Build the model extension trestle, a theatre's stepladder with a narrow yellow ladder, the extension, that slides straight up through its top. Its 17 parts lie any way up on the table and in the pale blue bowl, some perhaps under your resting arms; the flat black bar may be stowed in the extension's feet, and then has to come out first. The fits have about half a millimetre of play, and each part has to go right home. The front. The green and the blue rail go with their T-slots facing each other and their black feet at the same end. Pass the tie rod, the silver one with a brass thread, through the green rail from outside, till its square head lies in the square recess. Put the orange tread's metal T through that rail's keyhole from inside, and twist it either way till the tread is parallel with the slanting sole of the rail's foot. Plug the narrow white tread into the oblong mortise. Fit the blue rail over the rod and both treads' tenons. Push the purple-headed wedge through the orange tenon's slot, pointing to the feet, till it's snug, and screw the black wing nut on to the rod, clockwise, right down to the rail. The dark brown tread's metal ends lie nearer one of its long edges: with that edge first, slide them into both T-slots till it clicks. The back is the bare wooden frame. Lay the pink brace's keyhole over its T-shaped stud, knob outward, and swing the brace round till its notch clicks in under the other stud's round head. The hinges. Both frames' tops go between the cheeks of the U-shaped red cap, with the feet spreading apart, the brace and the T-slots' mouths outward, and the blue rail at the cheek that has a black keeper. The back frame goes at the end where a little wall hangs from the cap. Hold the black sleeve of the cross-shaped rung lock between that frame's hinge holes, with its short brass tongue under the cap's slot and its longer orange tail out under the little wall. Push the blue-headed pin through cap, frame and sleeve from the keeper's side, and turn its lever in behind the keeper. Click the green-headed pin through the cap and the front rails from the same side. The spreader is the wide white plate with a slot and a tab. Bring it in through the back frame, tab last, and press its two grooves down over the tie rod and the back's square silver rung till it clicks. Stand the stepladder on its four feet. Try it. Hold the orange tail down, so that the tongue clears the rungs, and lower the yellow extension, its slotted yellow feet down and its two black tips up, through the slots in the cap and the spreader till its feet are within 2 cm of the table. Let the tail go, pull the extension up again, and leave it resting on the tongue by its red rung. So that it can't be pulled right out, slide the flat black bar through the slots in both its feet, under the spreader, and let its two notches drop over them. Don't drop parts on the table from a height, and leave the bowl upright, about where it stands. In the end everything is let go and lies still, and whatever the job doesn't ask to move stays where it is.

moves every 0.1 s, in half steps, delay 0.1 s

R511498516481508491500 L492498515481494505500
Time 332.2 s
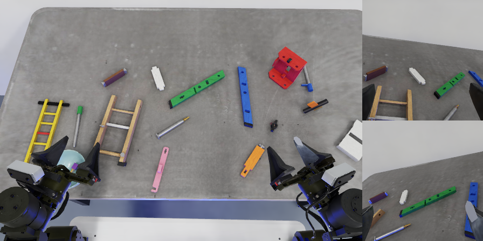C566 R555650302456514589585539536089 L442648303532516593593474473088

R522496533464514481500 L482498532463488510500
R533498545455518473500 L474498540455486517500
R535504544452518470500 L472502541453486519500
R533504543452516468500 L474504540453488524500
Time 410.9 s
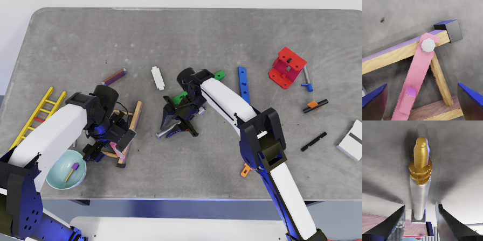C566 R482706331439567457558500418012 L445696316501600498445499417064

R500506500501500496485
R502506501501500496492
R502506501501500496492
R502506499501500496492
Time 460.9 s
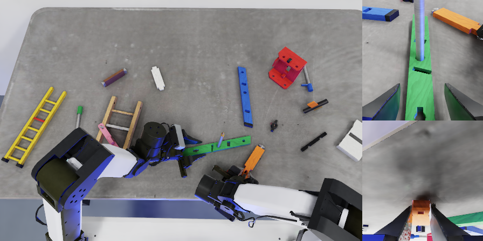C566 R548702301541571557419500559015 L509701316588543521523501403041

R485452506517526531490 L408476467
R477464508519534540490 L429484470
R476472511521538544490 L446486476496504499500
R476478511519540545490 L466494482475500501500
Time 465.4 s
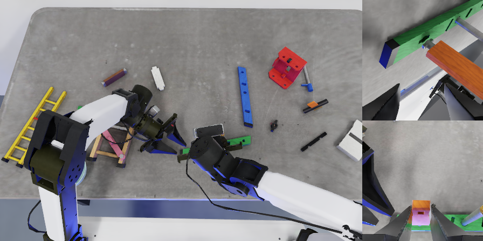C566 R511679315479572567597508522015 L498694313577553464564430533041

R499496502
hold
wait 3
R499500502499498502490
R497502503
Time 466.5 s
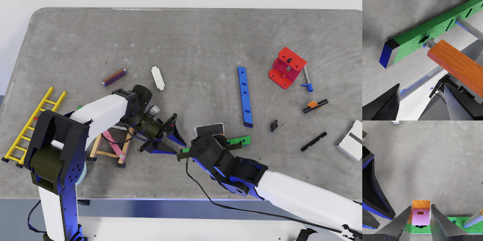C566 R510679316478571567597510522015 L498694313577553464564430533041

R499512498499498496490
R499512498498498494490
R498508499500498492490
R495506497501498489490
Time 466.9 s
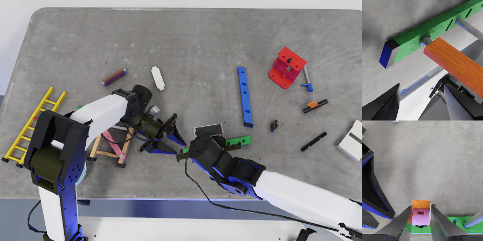C566 R510680316479571567597508522015 L498694313577553464564430533041

R496508495501498489490
R496510495499500490490
R497514497497500490490
R499520496498498492490
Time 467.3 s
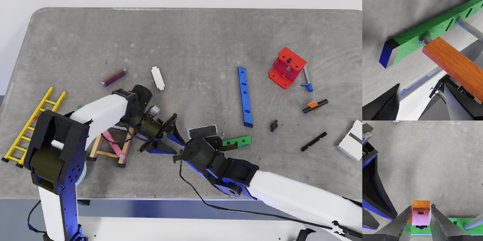C566 R508680316483571568598503522015 L498694313577553464564430533041

R503520495
R506524490495498495490
R500500500500500500490
hold
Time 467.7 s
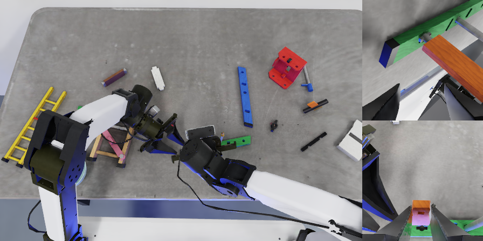C566 R508680316483570569598502522015 L498694313577553464564430533041

R502504499
R502504499
R506502498497500503490
R512498497493498506490
R510500497495498505490
R509500495493498506490
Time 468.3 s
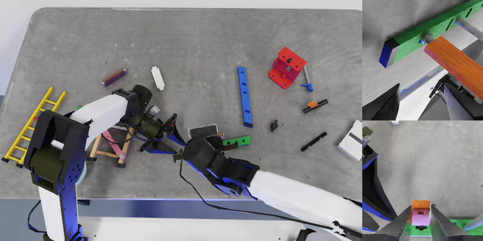C566 R509679316481571568597506522015 L498694313577553464564430533041

R510500493491496507490
R509498495493498504490
R505504496
R503506497
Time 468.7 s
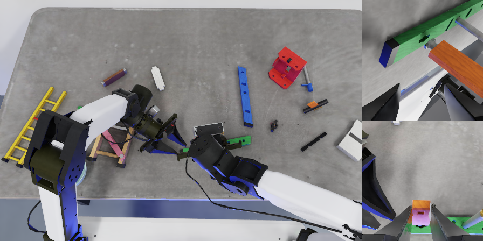C566 R510678315478572566597509522015 L498694313577553464564430533041

R501504498
R501504498
hold
hold
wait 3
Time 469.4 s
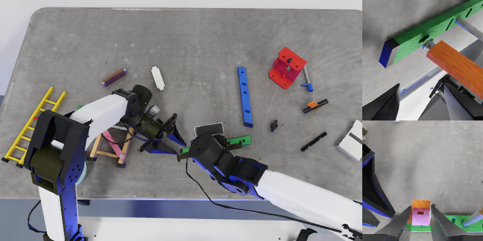C566 R510679315478572566597509522015 L498694313577553464564430533041

hold
hold
R500502500502500501490
hold
hold
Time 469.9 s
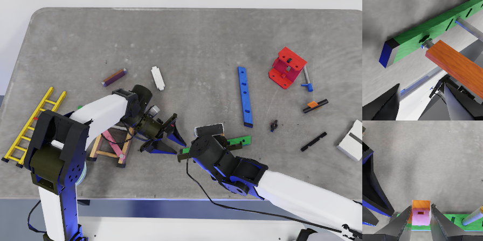C566 R511679315478572566597509522015 L498694313577553464564430533041

R499496502
hold
hold
hold
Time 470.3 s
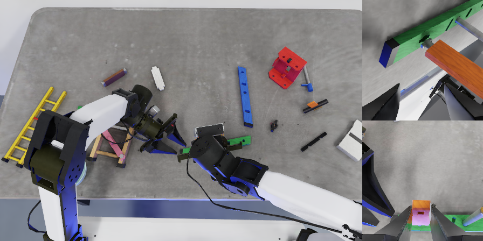C566 R510679315478572566597510522015 L498694313577553464564430533041

hold
R501498502
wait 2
R501502502
R501506502
R501508502503500497490
R501510502503500495490
R496506501502500493490
R493504498502500491490
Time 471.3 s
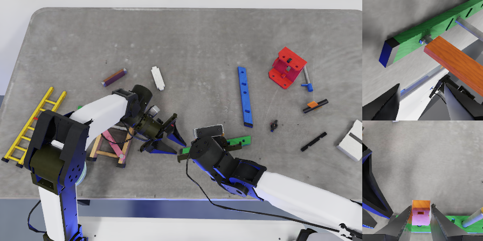C566 R510681316479571567597508522015 L498694313577553464564430533041

R491502498503500489490
R493502498501500489490
R496508499500500494490
R496512499501500496490
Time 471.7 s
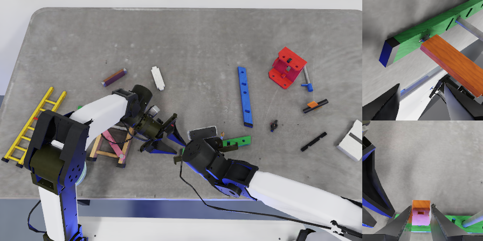C566 R509681315483572568597502522015 L498694313577553464564430533041

R496510501
R501510498499498496490
R505510495496498495490
R506514492495498495490
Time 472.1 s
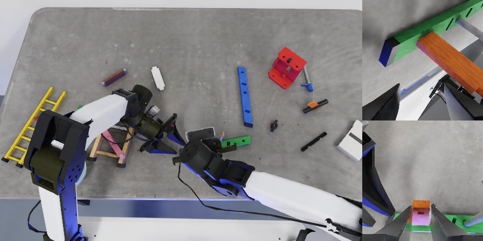C566 R509683315484571568597501523015 L498694313577553464564430533041

R509518489492498494490
R511522487492498492490
R512528484489498491490
R512528484489498491490
R516532481489496489490
R516536477486496487490
R518540476486496485490
R522542473483496484490
R500500500500500500490
hold
R501506498
R501508498
R503508497 L478480494
R503508497 L459464487
R501508498 L452458484
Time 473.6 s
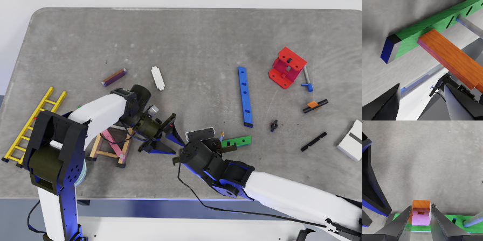C566 R509683315484571568597501523016 L495690312577553464563430533041

R501506498 L462468484
R501508498497490497490 L469476484
R501508498497484497490 L473480487
R501508498498482499490 L478482487
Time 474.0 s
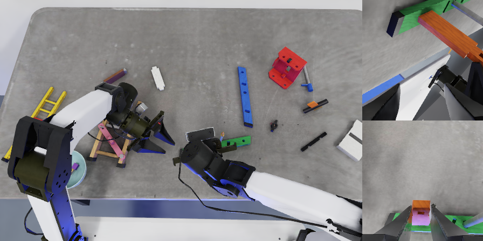C566 R509683315480571567596501528016 L488684310577552464563430534041

R501508498498484499490 L480486489
R501508498498484499490 L483490490
R501508498497488497490 L485494492
R499508496497476497490 L492496494
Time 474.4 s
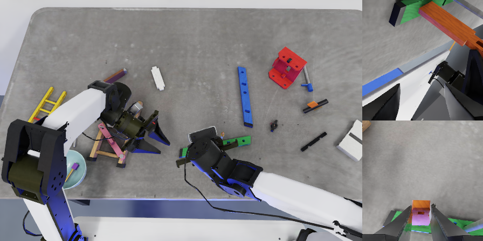C566 R509683315474571565593501536016 L486682309577552464563430533041

R501508496498464499490 L495498495
R501508498498454499490 L497500497
R499508496499452496490 L497500497
R499508496499452496490 L497500497
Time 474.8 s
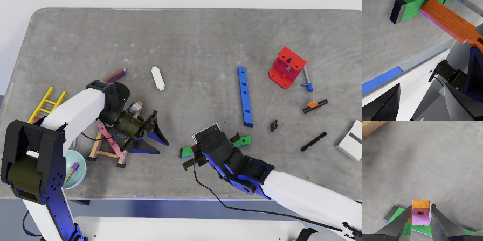C566 R509683315460571558583501555016 L486682309577552463563430534041

R499508496499452496490 L497500497
R498508494499452498490 L497500497
R498508494499452498490 L497500497
R498508494499452498490
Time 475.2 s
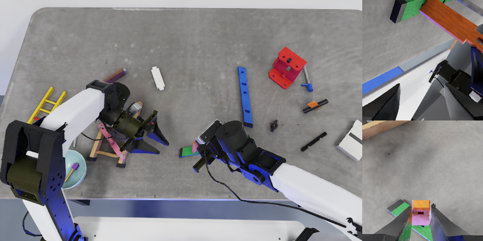C566 R510683316444571543562501579016 L486682309577552464563430533041

R498506494497450497490
R500506492497450497490
R500506492499452498490
R501508489499452498490
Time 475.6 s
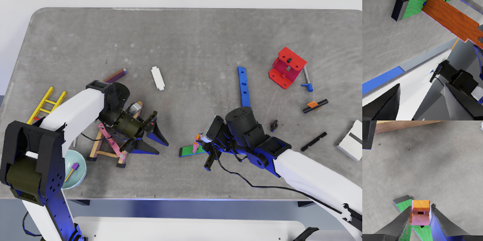C566 R510683316435571525537501593016 L486682309577553463564430533041

R502508491498452499490
R502508491498452499490
R501508489498452499490
R501508489498468499490
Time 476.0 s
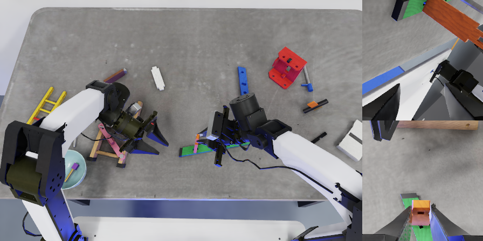C566 R510683317430571508513501599016 L486682309577553463564430533041

R503508489498484499490
R501508489498494499490
R502508491
R502508491495498497490
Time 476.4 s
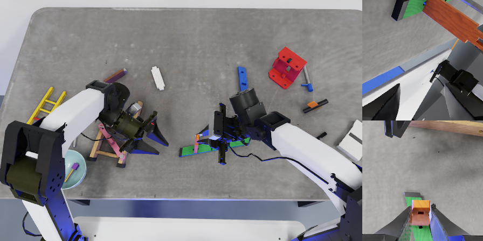C566 R510683316430571505506499600016 L486682309577553463564430533041

R502508491
R502508491495498497490
R502508491
R502508491
R502508491
R502508491
R502508493
R502506493
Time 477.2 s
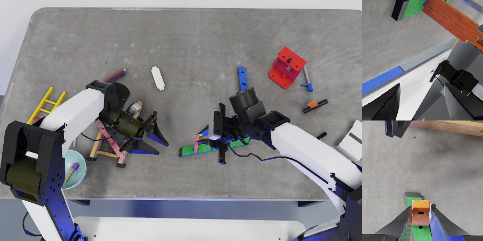C566 R510683316430572504506500600016 L486682309577553463564430533041

R502506493
R502506493
R502506493
R502506493
R502506493
R502506493
R499498498499500502490
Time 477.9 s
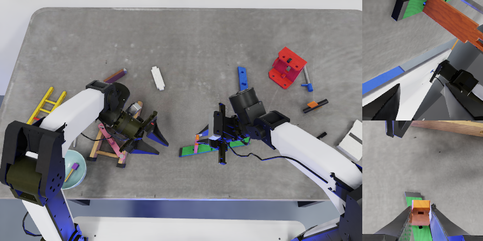C566 R510683316430572504505499600016 L486682309577553463564430533041

R495490504504500505490
R492484508504500507490
R489476513507500509490
R491478511507500509518
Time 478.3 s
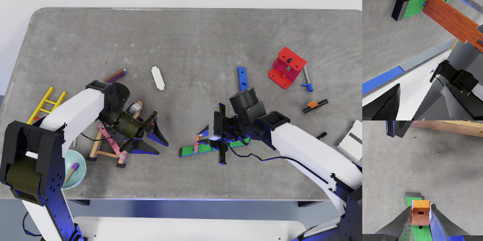C566 R510683316430571504505499600016 L486682309577553463564430533041

R491478511507500509518
R491478511507500509515
R491480511507498509500
R491480511507498509500
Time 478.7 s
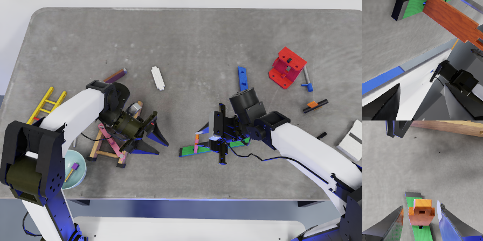C566 R510683316430571504506499600032 L486682309577553463564430533041

R491480511507498509500
R491480511507500509500
R509460510507500509500
R529442507506500507500
R544428509503502503500
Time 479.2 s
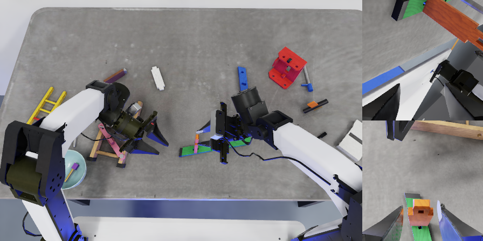C566 R514677317429570506507498600032 L486682309577553463564430533041

R550424507502502501500
R533450543497518490500
R511474576493532483500
R484508600492544479510
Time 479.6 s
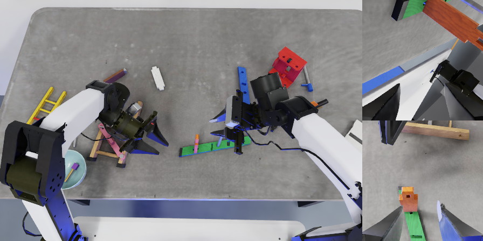C566 R519669324434574511516500599032 L486682309577553463564430533041

R468526602493550481510
R451536601498552486512
R445534602503552489507
R439534600507554496500
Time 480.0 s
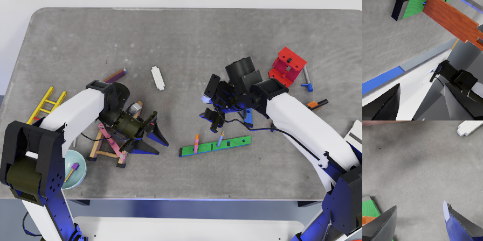C566 R509679342451584526547500588047 L486682309577553463564430533041

R436534597510556499500
R428534593511558503500
R425532587515560508500
R425532581516560512500
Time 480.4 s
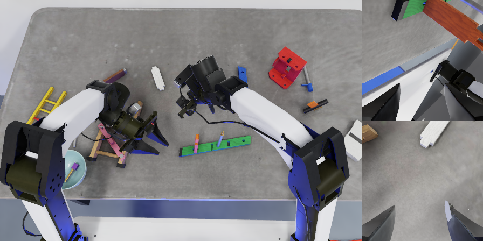C566 R498688355463583541570496571047 L486682309577553463564430533041

R426532577519560516500
R429532574520556519500
R432532569520554521500
R451526561517540518500
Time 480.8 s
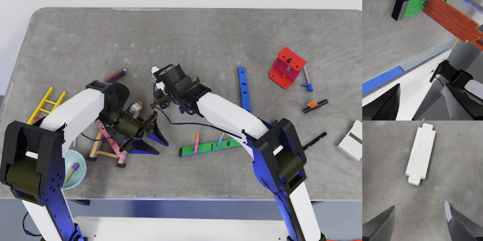C566 R482699367476576560591497542047 L486682309577553463564430533041

R467520553514528513500
R485504537509516510500
R494492522508508506500
R496484514508504506500
